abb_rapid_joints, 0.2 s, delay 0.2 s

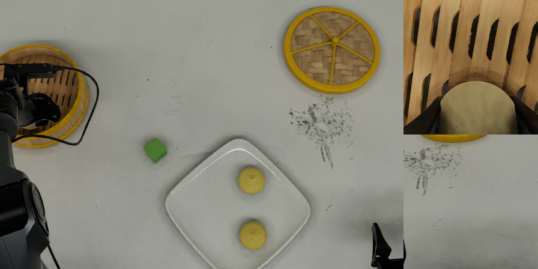R joints 2 1 1 1 27 -1, 165 -288 103, 90 6 -44, 7 -100 0, 100. L joints 16 114 -80 1 45 15, 416 438 41, 24 10 -97, 6 -99 -9, 43. Camera 8 82 1013, 35 0 -94, -1 -100 0
T_ROB_R: MoveAbsJ [1.7,1.4,1.3,0.7,27.2,-1.1], vmax, fine, tool0;
T_ROB_R: g_MoveTo 99.8;
T_ROB_L: MoveAbsJ [16.3,113.9,-79.6,0.9,44.8,14.9], vmax, fine, tool0;
T_ROB_L: g_MoveTo 42.5;

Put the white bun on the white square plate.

T_ROB_L: MoveAbsJ [14.6,107.6,-84.5,1.2,56.7,12.9], vmax, fine, tool0;
T_ROB_L: g_MoveTo 34.8;
